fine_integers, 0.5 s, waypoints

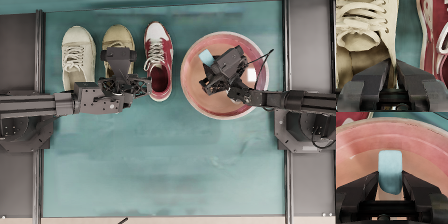R 192 -145 59, 62 46 -64, 61 -79 2, 31. L 136 111 61, 43 -2 -90, 1 -100 2, 4. Camera 4 -9 854, 3 0 -100, 0 -100 0
19150,-14464,5862,-24884,-8637,-11820,3063,13559,11137,6089,30449,171,6845,355

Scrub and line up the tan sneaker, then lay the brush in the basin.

19014,-14590,5632,-24992,-8635,-11677,5316,13669,11188,6114,30460,36,6862,3098
